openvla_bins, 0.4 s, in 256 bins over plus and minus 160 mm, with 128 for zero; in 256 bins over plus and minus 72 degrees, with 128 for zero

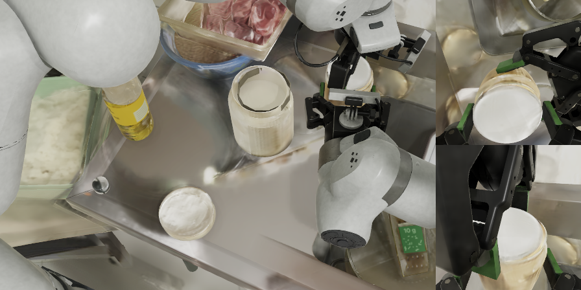R 250 -112 1017, 17 -75 63, 98 8 -17, 91. L 249 -129 995, 11 50 86, -52 77 -38, 91. Camera 891, -11 -50 -86

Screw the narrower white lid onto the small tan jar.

127 132 123 128 128 129 255 128 124 121 128 128 128 255
